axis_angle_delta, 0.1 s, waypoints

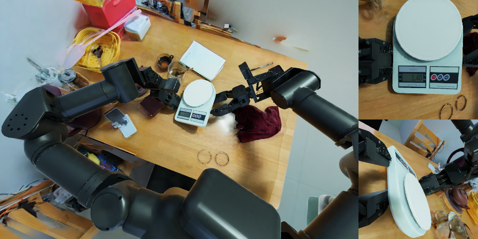R 401 54 67, -50 72 -48, 81 20 -55, 53. L 376 213 20, -1 -53 -85, -100 0 1, 0. Camera 172 120 700, 20 8 -98, 34 -94 -1

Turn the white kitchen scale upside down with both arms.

right position: -0.8 0.9 0.3; rotation: 0.08 0.33 0.94 2.9; gripper: 8.0
left position: 0.0 1.0 -0.1; rotation: 0.52 -0.68 0.52 0.2; gripper: 0.0
